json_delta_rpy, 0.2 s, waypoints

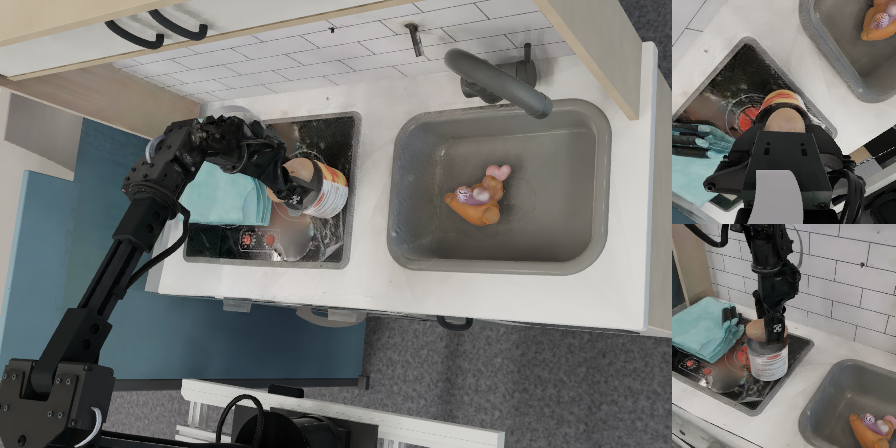R 314 10 141, 0 0 -100, -68 -73 0, 38. Camera 146 -501 770, 14 57 -81, 9 -82 -56

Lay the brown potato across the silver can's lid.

{"arm": {"position": {"x": -1.6, "y": 1.6, "z": -10.5}, "rotation": {"roll": -0.3, "pitch": 1.3, "yaw": 0.0}, "grip": 0.64}}
